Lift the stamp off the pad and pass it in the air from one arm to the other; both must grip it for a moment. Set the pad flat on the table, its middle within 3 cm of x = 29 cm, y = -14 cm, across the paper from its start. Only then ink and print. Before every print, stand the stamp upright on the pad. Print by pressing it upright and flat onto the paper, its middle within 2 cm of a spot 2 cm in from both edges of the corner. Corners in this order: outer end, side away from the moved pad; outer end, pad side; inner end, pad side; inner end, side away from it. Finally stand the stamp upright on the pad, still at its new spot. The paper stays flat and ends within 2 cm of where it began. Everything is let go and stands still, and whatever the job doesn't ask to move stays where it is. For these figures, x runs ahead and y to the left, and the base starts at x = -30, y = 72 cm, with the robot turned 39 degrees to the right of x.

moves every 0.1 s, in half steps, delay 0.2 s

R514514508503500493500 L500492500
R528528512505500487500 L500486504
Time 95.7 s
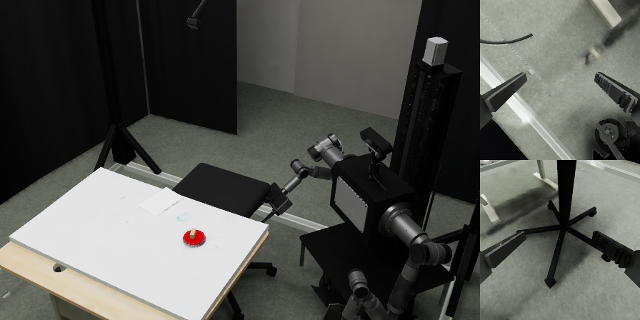C534 R517914727429564470464503593092e627890787 L575910533472595487464502593092e632894547 E500517

R550548521512500477500 L498478504
R568564528516500468500 L498472504
R583568535518500462500 L498464504
R592568538517500459500 L498460504
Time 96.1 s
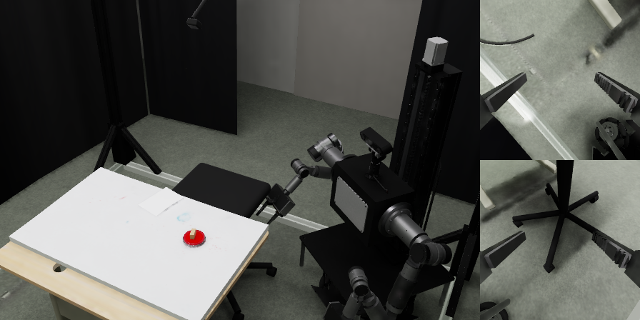C534 R525923731439575475464502593092e627890788 L575906532473595487464503593092e629893546 E500517

R599560539517500459500 L498462504
R604552537515500459500 L498466504
R609540539515500459500 L498474504e485480483
R613532541516502457500 L498482504e492484482
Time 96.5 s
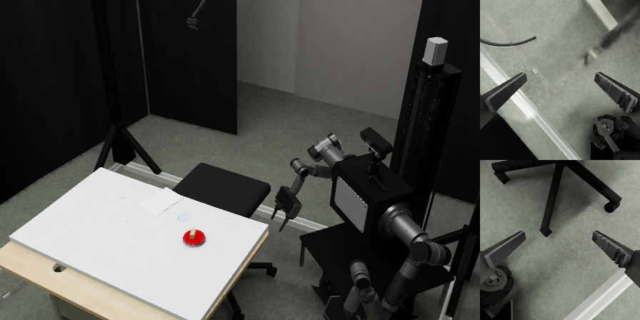C534 R545936740464592486464500593092e626889789 L575898532473595487464503593092e623888545 E500517

R606522537514502460500 L499492502
R599514533513500464500 L498498504
R576510525512500472500 L500502504
R553506518508500482500 L500502504
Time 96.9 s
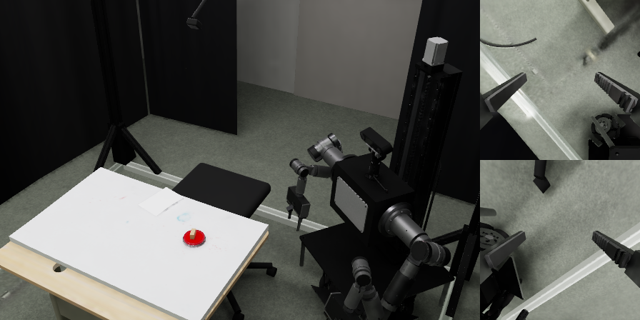C534 R568942749493600497464500593092e625889790 L575895532472595487463502593092e621885543 E500517

R526502506503500493500 L498502504e507498488
R507500499 L498502504e507498488
R500500496
hold
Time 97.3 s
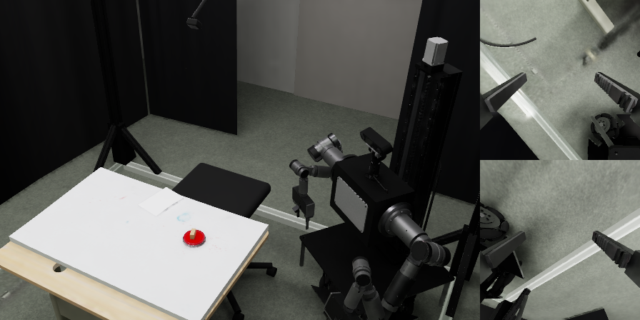C534 R578943752505600502464500593092e625889791 L575895533472595487463502593092e621885542 E500517

hold
hold
E500640
E500640
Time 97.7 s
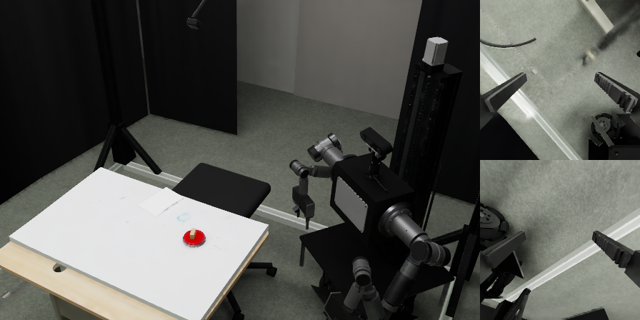C534 R578943752505600502464500593092e625889791 L575895533472595488464502593092e621885541 E500521

E500597
E500529
hold
hold
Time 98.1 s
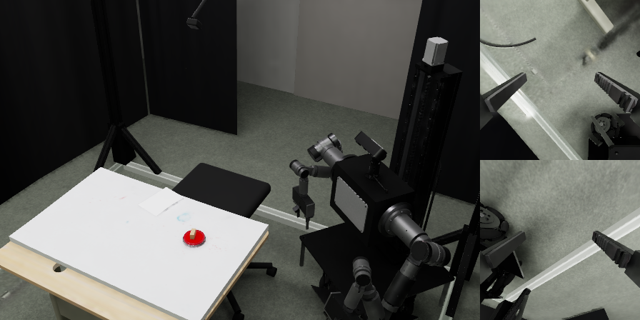C534 R578943752505600502464500593092e625889791 L575895533472595488464501593092e621885541 E500545

R500486500e498488499 L500486500e500486500
R500472500e498474499 L500472500e500472500
R500466500e498464499 L500464500e500464500
R500464500e500464500 L500464500e500464500
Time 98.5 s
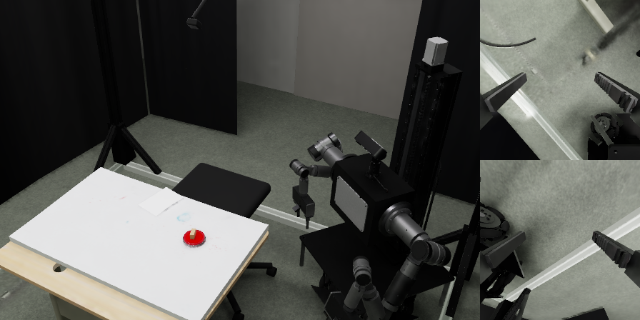C534 R578942752505600502464500593092e625887791 L575894533472595488464501593092e621883541 E500545

R500464500e498464499 L500464500e500464500
R500464500e498464499 L500464500e500464500
R500464500e500464500 L500464500e500464500
R500464500e501464498 L500464500e502464501
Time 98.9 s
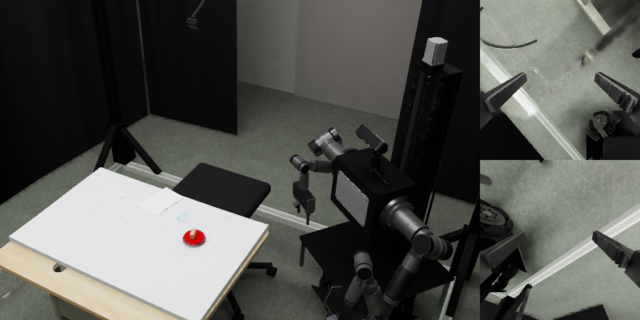C534 R578934752505600502464500593092e625880791 L575886533472595488464501593092e621876541 E500545

R500464500e498464499 L500464500e502464501
R500464500e498464499 L500464500e500464500
R500464500e498464499 L500464500e500464500
R500464500e500464500 L500464500e502464501
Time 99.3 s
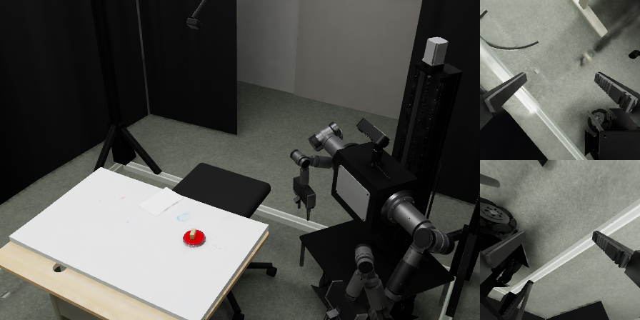C534 R578927752505600502464500593092e625873791 L575879533472595488464501593092e621868541 E500545

R500464500e500464500 L500464500e502464501
R500464500e498464499 L500464500e499464502
R500464500e498464499 L500464500e499464502
R500466500e500464500 L500466500e502464501
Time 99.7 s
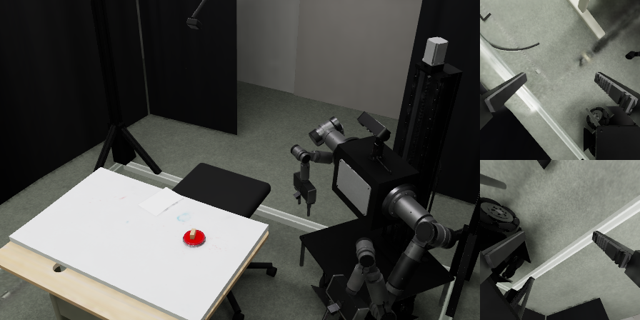C534 R578921752505600502464500593092e625866791 L575873533472595488464501593092e621862541 E500545

R500464500e500464500 L500464500e502464501
R500464500e498466499 L500464500e500464500
R500464500e498466499 L500464500e500464500
R500464500e500464500 L500464500e502464501
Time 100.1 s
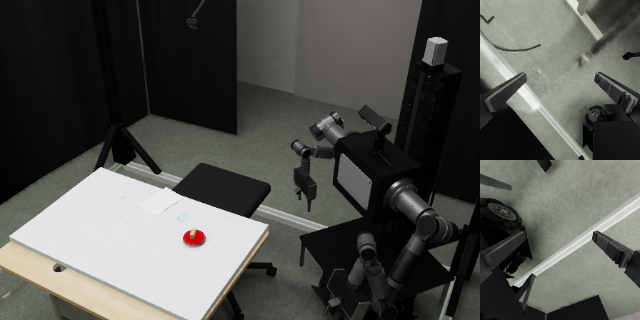C534 R578914752505600502464500593092e625859791 L575866533472595488464501593092e621855541 E500545

R500464500e501464498 L500464500e502464501
R500464500e500464500 L500464500e502464501
R500464500e498464499 L500464500e500464500
R500464500e498464499 L500464500e500464500
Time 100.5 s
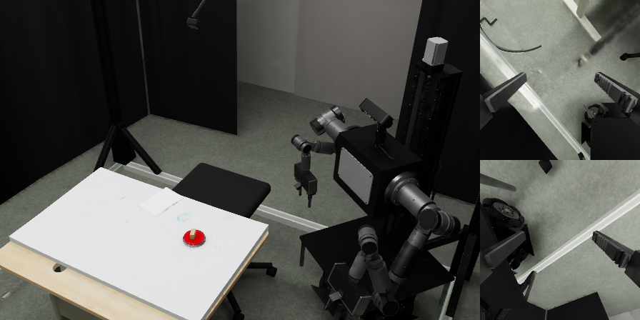C534 R578907752505600502464500593092e625852791 L575858533472595488464501593092e621848541 E500545

R500464500e498464499 L500464500e500464500
R500464500e500464500 L500464500e500464500
R500464500e500464500 L500464500e500464500
R500464500e500464500 L500464500e500464500
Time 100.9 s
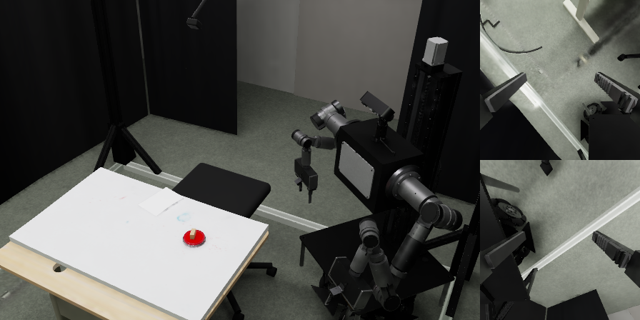C534 R578900752505600502464500593092e625845791 L575852533472595488464501593092e621841541 E500545

R500464500e500464500 L500464500e500464500
R500464500e500464500 L500466500e500464500
R500464500e500464500 L500466500e500464500
R500466500e500464500 L500464500e500464500
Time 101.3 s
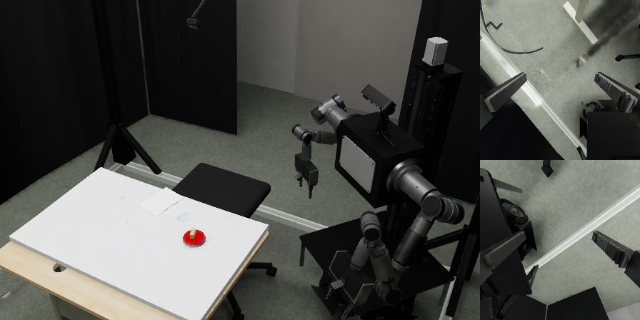C534 R578893752505600502464500593092e625838791 L575844533472595488464501593092e621834541 E500545

R500464500e500464500 L500464500e500464500
R500464500e500464500 L500464500e500464500
R500464500e500464500 L500464500e500464500
R500464500e500464500 L500464500e500464500
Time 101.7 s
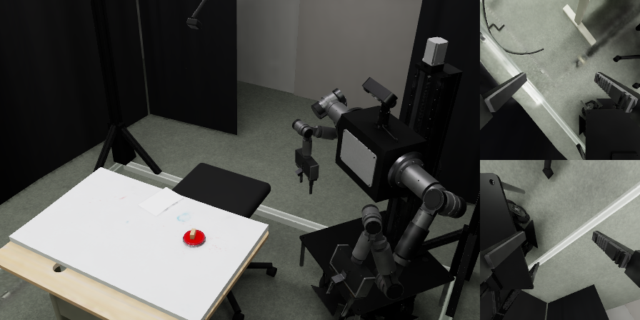C534 R578885752505600502464500593092e625831791 L575837533472595488464501593092e621826541 E500545

R500464500e500464500 L500464500e500464500
R500464500e500464500 L500464500e500464500
R500464500e500464500 L500464500e500464500
R500464500e500464500 L500464500e500464500
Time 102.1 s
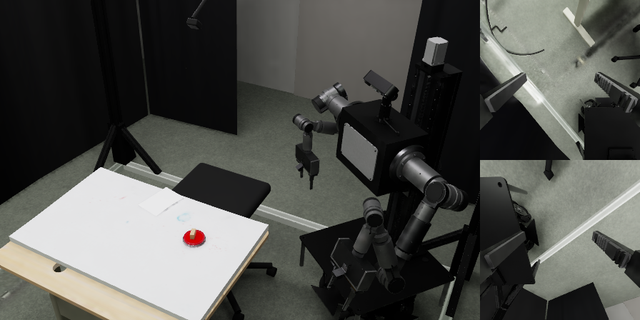C534 R578879752505600502464500593092e625824791 L575830533472595488464501593092e621820541 E500545

R500464500e500464500 L500464500e500464500
R500464500e500464500 L500464500e500464500
R500466500e500464500 L500464500e500464500
R500466500e500464500 L500464500e500464500
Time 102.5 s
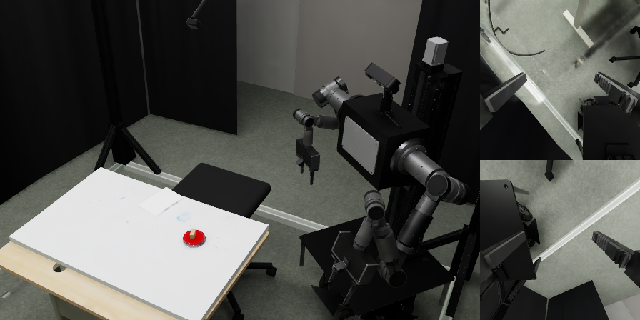C534 R578872752505600502464500593092e625817791 L575823533472595488464501593092e621813541 E500545

R500464500e498466499 L500464500e500464500
R500464500e498464499 L500464500e500464500
R500464500e501464498 L500466500e502464501
R500464500e501464498 L500464500e502464501
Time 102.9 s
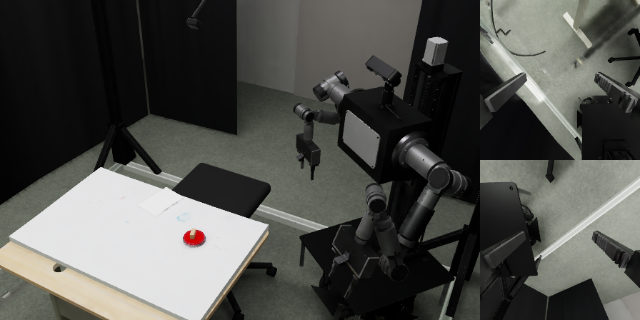C534 R578865752505600502464500593092e625811791 L575817533472595488464501593092e621806541 E500545

R500464500e498464499 L500464500e500464500
R500464500e498464499 L500464500e500464500
R500464500e498464499 L500464500e500464500
R500464500e498464499 L500464500e500464500
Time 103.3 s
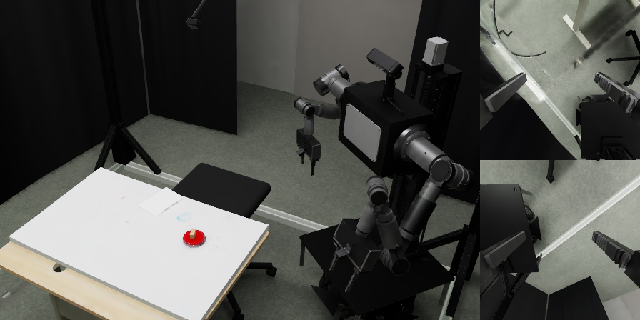C534 R578857752505600502464500593092e625803791 L575809533472595488464501593092e621798541 E500545

R500464500e500464500 L500464500e500464500
R500464500e500464500 L500464500e500464500
R500464500e500464500 L500464500e500464500
R500464500e500464500 L500464500e502464501
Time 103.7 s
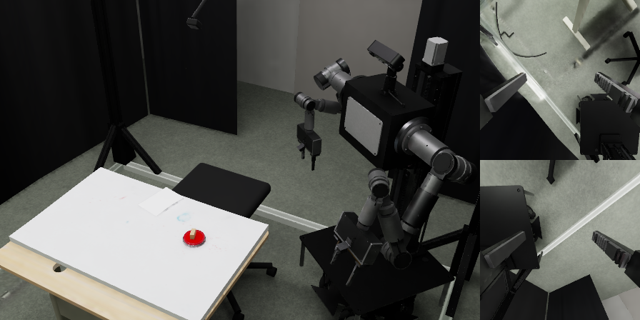C534 R578851752505600502464500593092e625797791 L575803533472595488464501593092e621792541 E500545

R500464500e500464500 L500464500e500464500
R500476500e500476500 L500476500e500476500
R500490500e500490500 L500490500e500490500
Re500496500 Le501498503
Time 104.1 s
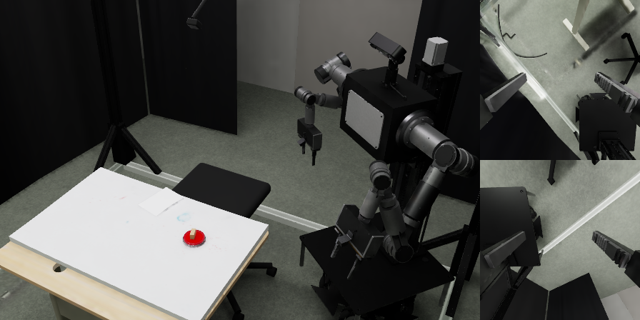C534 R578844752505600502464500593092e625790791 L575796533472595488464501593092e621786541 E500545

Re501496498 Le502500501
Re501496498 Le502500501
Re500496500 Le502500501
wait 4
B505501497
B510501494
B515502492
B518502491
B518503490
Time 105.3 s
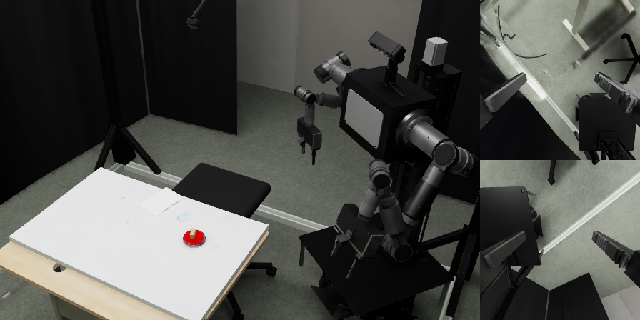C534 R578843752505600502464500593092e624790790 L573795533472595488464501593092e620785541 E500545

B518503490
B518503490
B518503490
B518503489
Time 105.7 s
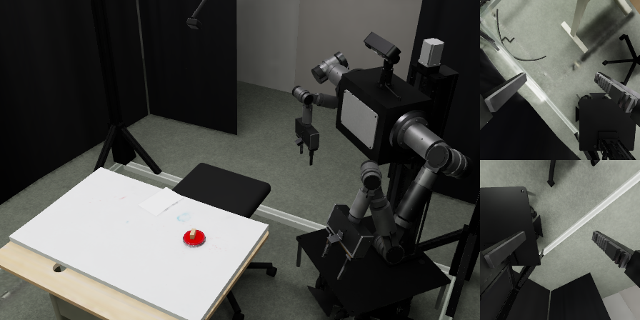C534 R575843751505600502466500594092e623790788 L566795532472595489466501594092e613785539 E500545

B518503489
B518503489
B518503490
B518503490
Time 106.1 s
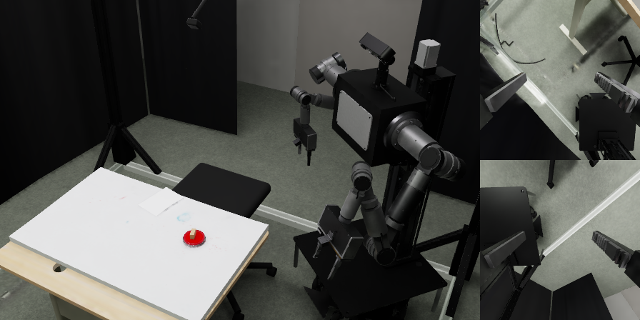C534 R572843750505600502468500595092e621790787 L559795531472595489468501595092e606785537 E500545

B518503490
B518503489
B517503489
B517503489
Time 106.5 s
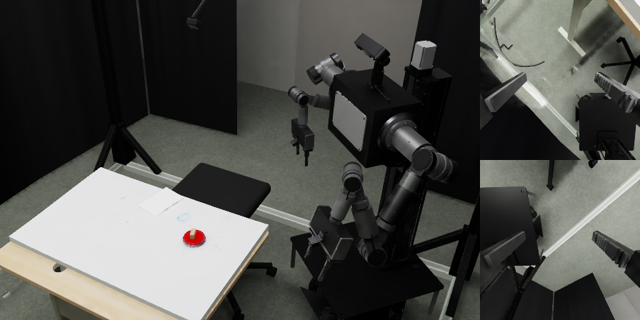C534 R570843749505600502470500595092e619790785 L552795531472595490470501595092e599785536 E500545

B517504489
B518504490
B518504490
B518503490
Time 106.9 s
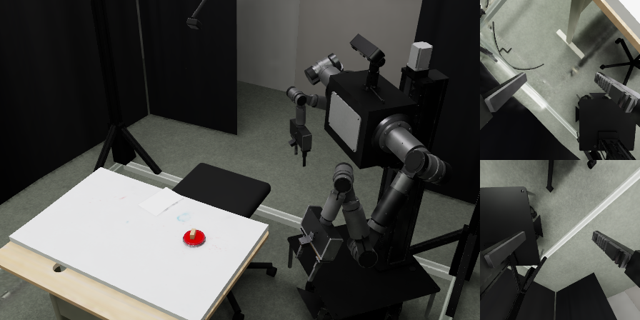C534 R567843748505600502472500596092e617790783 L544795530471595490472501596092e591785535 E500545

B518503490
B518503489
B518503489
B518503489
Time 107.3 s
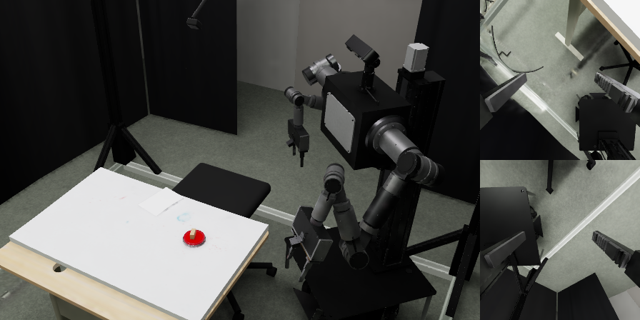C534 R565843748505600502474500597092e616790781 L538795530471595491474501597092e585785533 E500545

B518503490
B518503490
B518503490
B518503489
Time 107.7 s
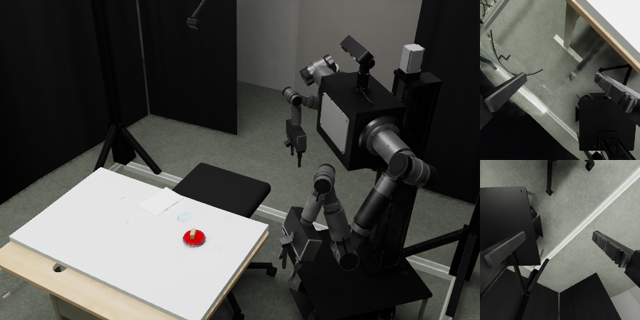C534 R562843747506600502476500597092e614790779 L530795530471595492476501597092e577785532 E500545

B518503489
B517503489
B517503489
B517503490
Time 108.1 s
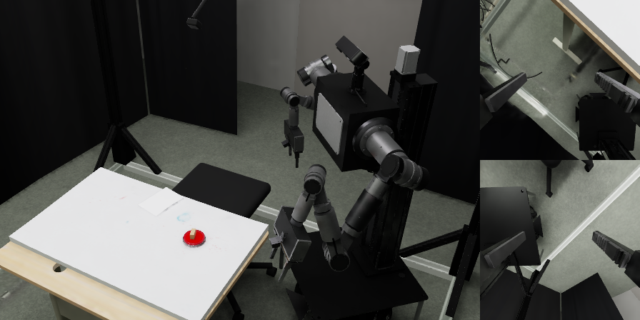C534 R560843746506600501478500598092e612790778 L523795530471595492478501598092e570785531 E500545

B518503490
B518503490
B518503490
B518503490
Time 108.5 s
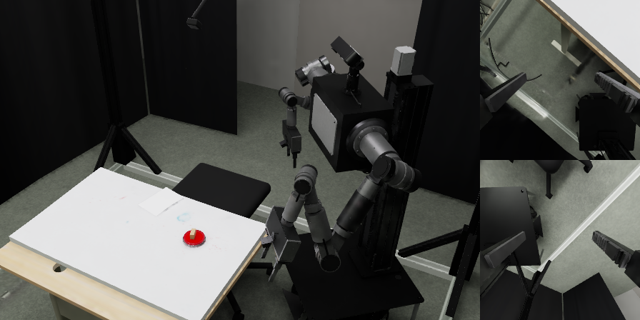C534 R557843746506600501480500598092e610790776 L516795531471595493480501598092e564785531 E500545

B518502489
B518502489
B518502489
B518502490
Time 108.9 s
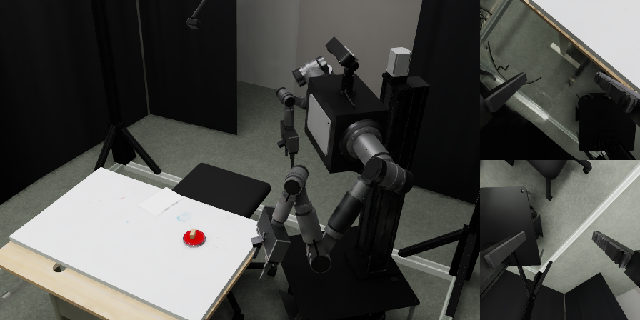C534 R555843745506600501482500598092e608790774 L509795531470595493482501598092e556785530 E500545

B518502490
B518502490
B518501489
B518501489
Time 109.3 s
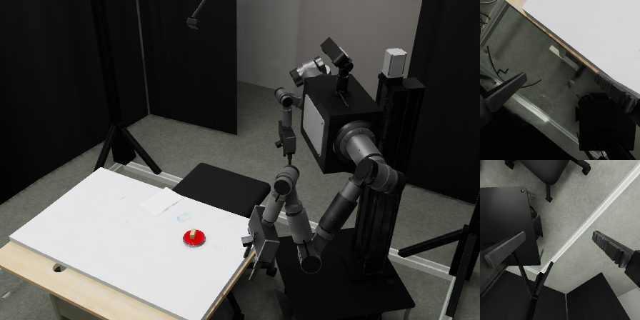C534 R552843745506600501485500599092e606790772 L501795531470595494485501599092e548785529 E500545

B518501489
B518502489
B518502490
B518502490
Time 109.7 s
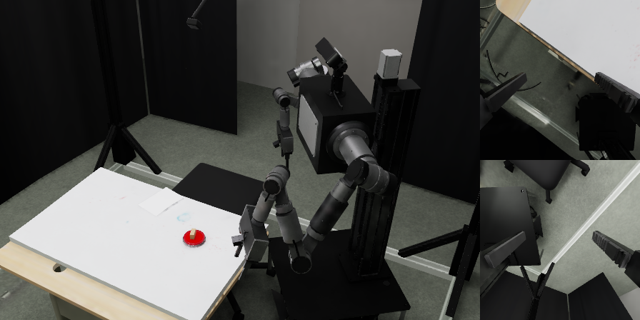C534 R550843744506600501487500599092e604790771 L495795532470595495486501599092e542785529 E500545

B518502490
B518501490
B518501489
B518501489
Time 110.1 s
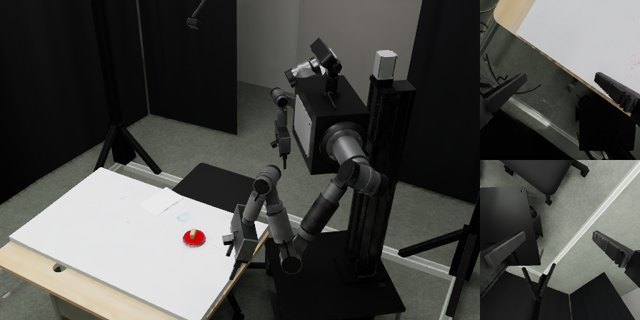C534 R547843744506600501489500599092e602790769 L488795533470595495489501599092e535785529 E500545

B518502489
B518502490
B518502490
B518502490
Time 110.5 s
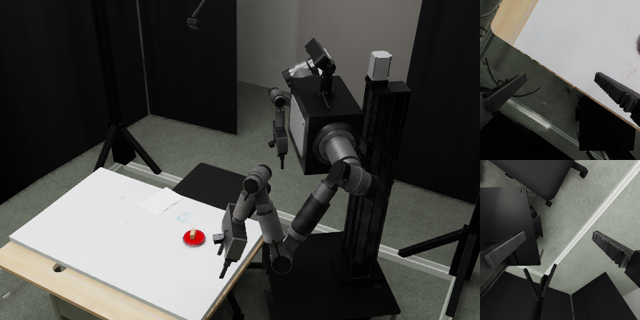C534 R544843744506600501491500600092e600790768 L480795534470595496491501600092e527785529 E500545

B518502490
B518502489
B518501489
B518501489
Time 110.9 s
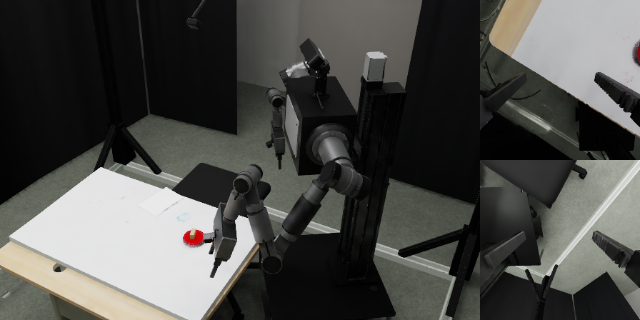C534 R542843744506600501493500600092e598790767 L474795535470595497493501600092e520785529 E500545

B519501490
B519502490
B518502490
B518502489
